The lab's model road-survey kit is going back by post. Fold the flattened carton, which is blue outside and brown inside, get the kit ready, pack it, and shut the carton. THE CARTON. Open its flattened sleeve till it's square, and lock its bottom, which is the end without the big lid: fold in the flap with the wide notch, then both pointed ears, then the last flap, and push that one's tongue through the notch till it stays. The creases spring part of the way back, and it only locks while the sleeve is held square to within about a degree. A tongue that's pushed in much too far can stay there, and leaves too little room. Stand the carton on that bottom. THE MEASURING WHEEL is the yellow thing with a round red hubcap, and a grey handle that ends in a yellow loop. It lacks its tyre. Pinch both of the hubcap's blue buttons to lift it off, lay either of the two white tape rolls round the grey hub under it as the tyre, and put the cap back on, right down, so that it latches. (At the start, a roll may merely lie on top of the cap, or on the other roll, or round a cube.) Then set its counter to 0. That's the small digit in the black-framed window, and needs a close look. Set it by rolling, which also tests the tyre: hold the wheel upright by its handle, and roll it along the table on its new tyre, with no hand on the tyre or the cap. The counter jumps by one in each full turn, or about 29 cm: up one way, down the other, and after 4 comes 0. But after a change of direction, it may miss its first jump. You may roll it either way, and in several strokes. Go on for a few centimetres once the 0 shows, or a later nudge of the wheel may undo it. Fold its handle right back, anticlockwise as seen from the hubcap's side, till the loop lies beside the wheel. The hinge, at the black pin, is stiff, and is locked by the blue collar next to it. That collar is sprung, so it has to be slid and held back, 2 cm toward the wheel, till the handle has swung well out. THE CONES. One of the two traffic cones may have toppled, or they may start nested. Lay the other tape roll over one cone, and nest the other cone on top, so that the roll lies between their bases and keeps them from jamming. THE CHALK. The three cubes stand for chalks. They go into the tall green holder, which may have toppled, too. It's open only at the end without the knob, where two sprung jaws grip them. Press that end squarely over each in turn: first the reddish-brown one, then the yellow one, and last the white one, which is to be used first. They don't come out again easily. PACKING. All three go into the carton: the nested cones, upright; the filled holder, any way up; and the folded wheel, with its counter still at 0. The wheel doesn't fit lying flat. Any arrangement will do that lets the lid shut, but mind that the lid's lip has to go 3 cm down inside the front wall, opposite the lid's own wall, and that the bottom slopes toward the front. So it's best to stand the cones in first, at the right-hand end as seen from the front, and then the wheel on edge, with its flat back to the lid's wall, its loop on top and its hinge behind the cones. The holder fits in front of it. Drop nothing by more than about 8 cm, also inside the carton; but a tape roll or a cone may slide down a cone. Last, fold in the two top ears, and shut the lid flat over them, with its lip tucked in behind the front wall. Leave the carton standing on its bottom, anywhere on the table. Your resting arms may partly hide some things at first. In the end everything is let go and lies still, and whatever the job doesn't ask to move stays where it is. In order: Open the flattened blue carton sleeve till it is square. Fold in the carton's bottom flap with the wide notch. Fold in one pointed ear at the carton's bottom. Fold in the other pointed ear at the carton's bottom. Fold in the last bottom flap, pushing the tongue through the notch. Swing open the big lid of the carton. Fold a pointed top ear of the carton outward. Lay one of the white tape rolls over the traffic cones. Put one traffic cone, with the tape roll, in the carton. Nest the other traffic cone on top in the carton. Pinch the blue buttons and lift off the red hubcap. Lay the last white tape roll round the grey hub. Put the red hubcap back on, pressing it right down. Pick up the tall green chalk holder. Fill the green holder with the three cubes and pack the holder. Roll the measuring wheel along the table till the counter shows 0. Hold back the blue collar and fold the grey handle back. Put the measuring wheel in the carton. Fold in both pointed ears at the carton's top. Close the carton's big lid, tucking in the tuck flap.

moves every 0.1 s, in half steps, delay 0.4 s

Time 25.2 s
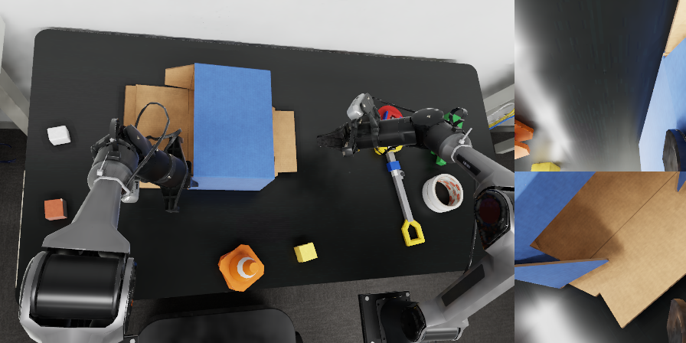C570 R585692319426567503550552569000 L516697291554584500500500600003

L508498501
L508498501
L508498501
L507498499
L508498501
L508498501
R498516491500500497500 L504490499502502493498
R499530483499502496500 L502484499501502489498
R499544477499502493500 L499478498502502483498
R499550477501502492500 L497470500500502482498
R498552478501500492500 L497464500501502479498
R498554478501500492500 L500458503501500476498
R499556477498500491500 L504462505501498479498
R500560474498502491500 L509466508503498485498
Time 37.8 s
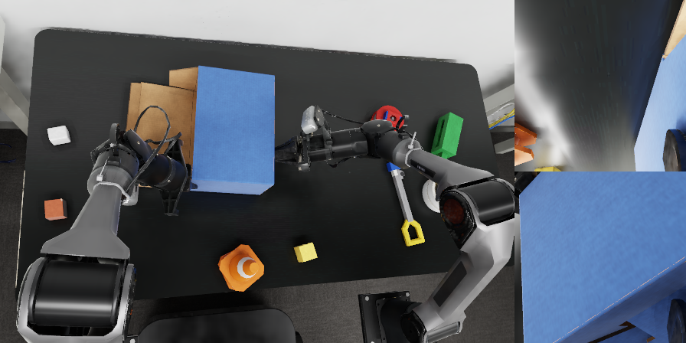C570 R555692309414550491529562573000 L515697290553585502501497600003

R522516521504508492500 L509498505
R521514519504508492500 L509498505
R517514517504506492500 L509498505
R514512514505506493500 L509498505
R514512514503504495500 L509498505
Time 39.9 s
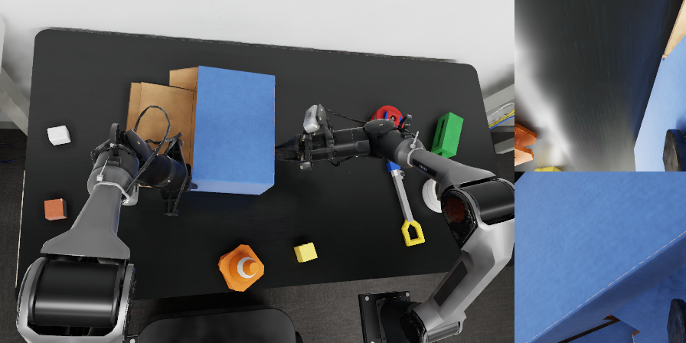C570 R557693310415552493531561573000 L515697290553585502501497600003

R509508508 L509498505
R508506506 L509498505
R507504505 L509498505
R504502502 L509498505
L509498505
L509498505
L509498505
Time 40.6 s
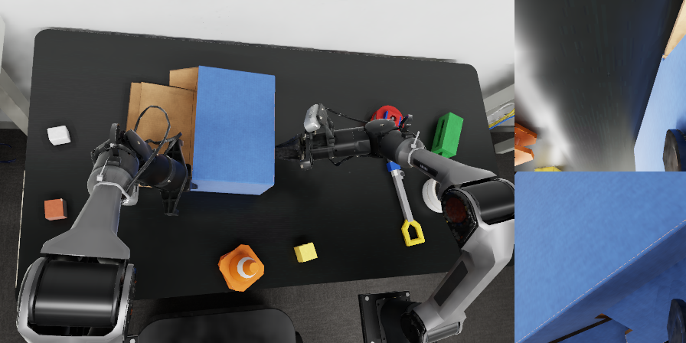C570 R558694311415553495533560573000 L515697290553585502501497600003

R528492500 L509498505
R557484500 L509498505
R558482499 L509498505
R560474487496496498500 L509498505
R559472477495494497500 L509498505
R538476448484490487500 L509498505
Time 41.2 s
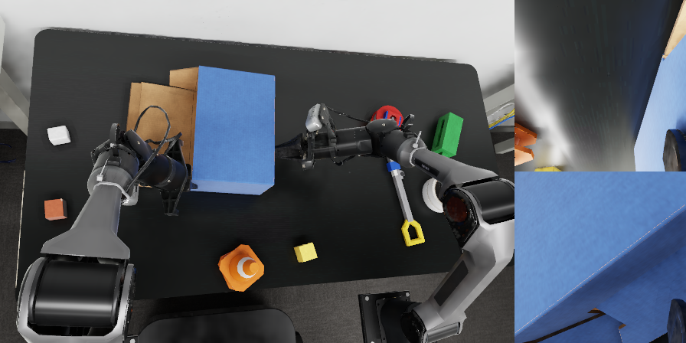C570 R561694312416554495534559573000 L515697290553585502501497600003

R513482425475488476500 L509498505
R496488410471488467500 L509498505
R491492404470490463500 L509498505
R498494409474494459500 L509498505
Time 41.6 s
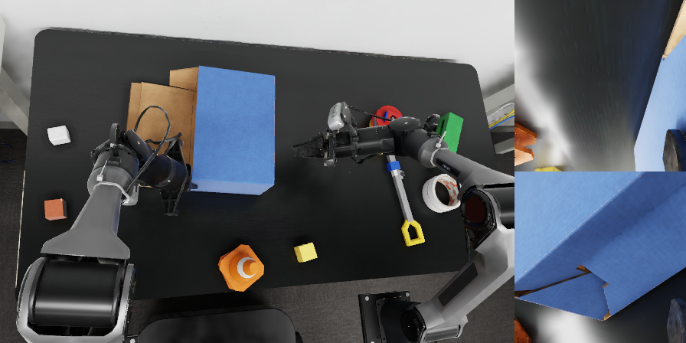C570 R571691312418556495535558573000 L515697290553585502501497600003

R507496417479496455500 L509498505
R514496426485502453500 L509474505
R522496433491504451500 L511452504
R527494442496508451500 L512440505506506498498
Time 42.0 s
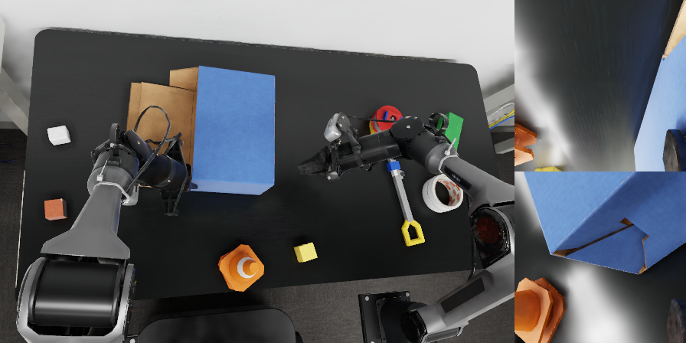C570 R572688299429568482542561567000 L515697290553585502501497600003

R531494449502512452500 L510430510512512495498
R534490459509516454500 L511430520522520495498
R536486468513518456500 L510436528529526494498
R535482479521520459500 L513442531535530495498
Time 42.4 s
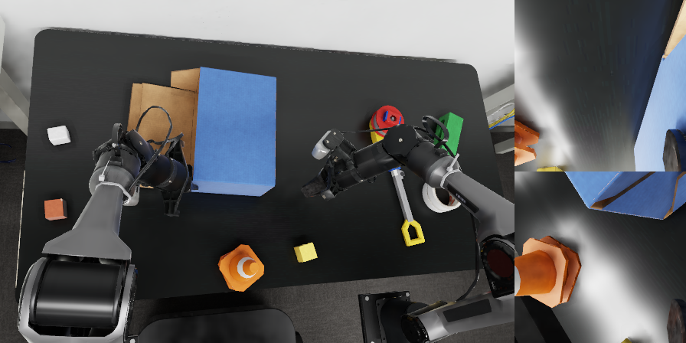C570 R574687286452584475558552563000 L516697289552586499503499600003

R535478486524522463500 L514444533536534496498
R533474493530524467500 L514444533536534496498
R531470500534526472500 L514442535537534495498
R526464507538526480500 L512444534537534495498
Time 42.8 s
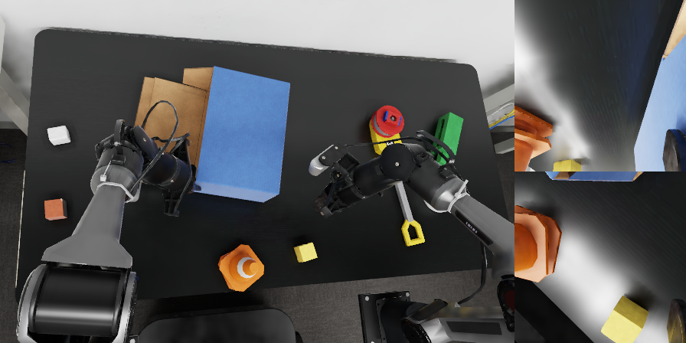C570 R580684280473595483573532560000 L517693289552585498515493599003

R523460512540526486500 L514444535537534495498
R518454516542526491500 L514444535537532495498
R515452519543526496500 L514442535537532495498
R508446519545524502500 L513444538539532497498
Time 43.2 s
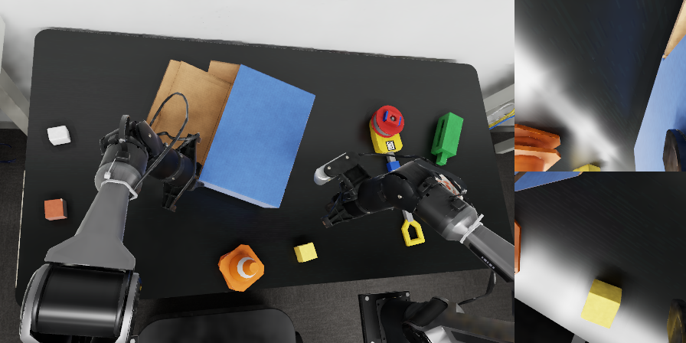C570 R584680279487599499583511555000 L519691291552585500531481593003

R504444520545522507500 L513442541540532495498
R499440521544520513500 L511442545542530497498
R498438520545520517500 L509442549542528497498
R493434516543518521500 L510442556543526499498
